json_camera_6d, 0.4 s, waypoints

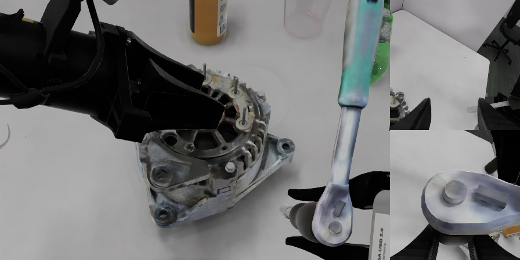R 81 64 454, -76 -1 65, 7 -99 7, 25. L 0 -27 500, 89 19 43, 29 49 -82, 43. Camera 703, -1 -54 -84
{"right": {"position": [0.081, 0.064, 0.454], "rotation": [-0.642, -0.104, -0.759, 0.074, -0.995, 0.073], "gripper": 0.025}, "left": {"position": [0.000, -0.027, 0.500], "rotation": [0.360, -0.852, -0.380, 0.292, 0.490, -0.821], "gripper": 0.043}}

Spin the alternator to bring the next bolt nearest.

{"right": {"position": [0.091, -0.024, 0.508], "rotation": [-0.479, -0.413, -0.775, 0.154, -0.908, 0.389], "gripper": 0.000}, "left": {"position": [-0.013, -0.049, 0.608], "rotation": [0.717, -0.486, -0.499, 0.135, 0.799, -0.585], "gripper": 0.044}}
